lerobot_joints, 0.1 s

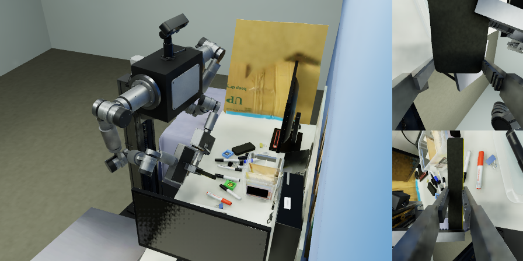R joints 87 -103 -71 -126 39 111 4, 329 -135 201, 29 68 -68, 0 -71 -71, 16. L joints -71 -119 156 -115 5 94 -53, 277 -114 184, 0 -70 -71, 0 -71 70, 57. Torso joints 666. Base. Camera 981 -1209 1285, -44 70 -56, 85 53 0
{"right_j1.pos": 87.2, "right_j2.pos": -102.7, "right_j3.pos": -70.9, "right_j4.pos": -126.2, "right_j5.pos": 39.4, "right_j6.pos": 110.9, "right_j7.pos": 4.1, "right_grip.pos": 18, "left_j1.pos": -71.3, "left_j2.pos": -119.4, "left_j3.pos": 156.0, "left_j4.pos": -114.6, "left_j5.pos": 5.4, "left_j6.pos": 94.0, "left_j7.pos": -53.4, "left_grip.pos": 62, "t1.pos": 665.8, "forward.pos": 0.0, "left.pos": 0.0, "turn_left.pos": 0.0}

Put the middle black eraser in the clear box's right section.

{"right_j1.pos": 87.1, "right_j2.pos": -102.7, "right_j3.pos": -70.9, "right_j4.pos": -126.1, "right_j5.pos": 39.4, "right_j6.pos": 110.8, "right_j7.pos": 4.1, "right_grip.pos": 0, "left_j1.pos": -71.3, "left_j2.pos": -119.4, "left_j3.pos": 156.0, "left_j4.pos": -114.6, "left_j5.pos": 5.4, "left_j6.pos": 94.0, "left_j7.pos": -53.5, "left_grip.pos": 24, "t1.pos": 665.8, "forward.pos": -0.1, "left.pos": 0.0, "turn_left.pos": 0.0}
